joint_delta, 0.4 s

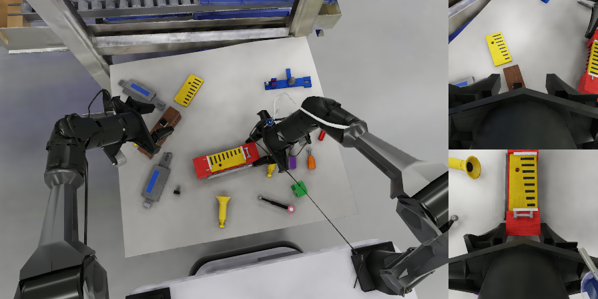R joints 20 115 -80 39 58 85, 341 -38 22, -6 55 -84, 99 11 0, 50. L joints 4 109 -83 -48 58 -93, 443 186 103, 33 -62 -71, -88 -48 0, 63. Camera 161 84 750, 27 -6 -96, -19 -98 1

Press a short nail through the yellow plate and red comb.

R500500500500500500458 L507522511470476528499
